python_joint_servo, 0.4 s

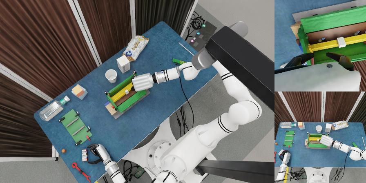R joints 73 -75 -7 -84 -88 52 -27, 452 -47 171, 39 3 -92, 18 98 11, 28, tips -9 75 129, -8 126 135, -15 88 81, -33 87 76, -52 92 73. L joints 10 -110 -32 -58 -58 -60 -84, 334 413 34, 49 80 -34, 85 -53 0, 74, tips -7 53 139, -7 143 147, 6 89 89, 23 90 84, 42 97 82. Camera 139 207 1201, 26 -21 -94, -64 -77 0
right.servo_j([1.270, -1.307, -0.124, -1.468, -1.529, 0.905, -0.477])
right.gripper.move(0.028)
right.move_thumb(-0.009, 0.075, 0.129)
right.move_index(-0.008, 0.126, 0.135)
right.move_middle(-0.015, 0.088, 0.081)
right.move_ring(-0.033, 0.087, 0.076)
right.move_little(-0.052, 0.092, 0.073)
left.servo_j([0.179, -1.923, -0.556, -1.004, -1.011, -1.051, -1.472])
left.gripper.move(0.074)
left.move_thumb(-0.007, 0.053, 0.139)
left.move_index(-0.007, 0.143, 0.147)
left.move_middle(0.006, 0.089, 0.089)
left.move_ring(0.023, 0.090, 0.084)
left.move_little(0.042, 0.097, 0.082)

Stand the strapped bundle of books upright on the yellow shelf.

right.servo_j([1.227, -1.280, -0.118, -1.505, -1.521, 0.945, -0.499])
right.gripper.move(0.035)
right.move_thumb(-0.009, 0.076, 0.129)
right.move_index(-0.008, 0.125, 0.135)
left.servo_j([0.167, -1.926, -0.557, -0.983, -1.010, -1.056, -1.486])
left.gripper.move(0.080)
left.move_thumb(-0.007, 0.054, 0.139)
